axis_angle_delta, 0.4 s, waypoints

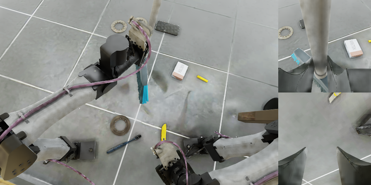R -86 -120 117, 21 14 -97, 55 -84 0, 52. L 372 -29 261, 74 -64 -22, -66 -75 -5, 20. Camera 30 21 737, 32 -3 -95, -3 -100 2

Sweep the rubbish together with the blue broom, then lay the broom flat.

right rotation: -0.72 0.48 0.50 0.1; gripper: 5.3
left position: -1.4 -8.6 2.7; rotation: -0.73 -0.12 -0.67 10.4; gripper: 0.0
